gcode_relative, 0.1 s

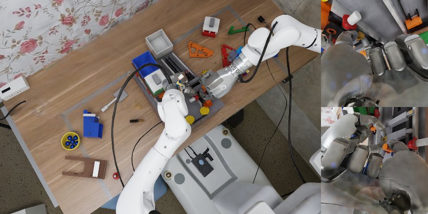R 436 -57 229, 57 18 -80, 19 -98 -9, 10, tips -56 -151 233, -55 -170 234, -29 -143 139, -8 -143 134, 11 -149 126. L 461 -22 188, -41 -24 -88, 91 -6 -41, 12, tips -59 156 217, -60 177 219, -33 153 124, -12 156 120, 8 161 112. Camera 275 271 1205, 20 -14 -97, -58 -81 0

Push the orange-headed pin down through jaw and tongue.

T1 G91 G1 X-0.4 Y1.0 Z-1.2 A0.7 B0.0 C0.0 S0.0
T2 G91 G1 X0.0 Y0.0 Z0.0 A0.0 B0.0 C0.0 S0.0
